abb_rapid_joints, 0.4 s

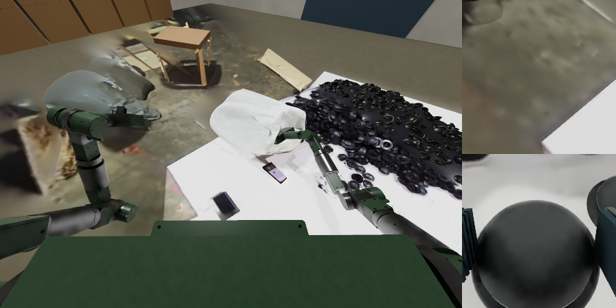R joints 137 -76 -110 -44 56 49 -45, 817 -259 73, 61 43 -67, 58 -82 0, 56. L joints -115 -84 106 -134 2 112 -16, 628 404 362, 73 2 -69, 1 -100 -1, 86. Torso joints 53. Base. Camera 144 -1 787, 59 -1 -81, -1 -100 0
T_ROB_R: MoveAbsJ [137.4,-75.9,-109.6,-43.6,55.9,49.5,-45.2], vmax, fine, tool0;
T_ROB_R: g_MoveTo 56.1;
T_ROB_L: MoveAbsJ [-115.1,-84.2,105.8,-134.3,1.6,112.3,-16.5], vmax, fine, tool0;
T_ROB_L: g_MoveTo 86.0;
Set_torso [53.3];
Set_base [0.0,0.0,0.0];

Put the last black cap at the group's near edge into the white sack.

T_ROB_R: MoveAbsJ [139.0,-78.4,-110.0,-37.9,56.5,46.4,-47.9], vmax, fine, tool0;
T_ROB_R: g_MoveTo 15.4;
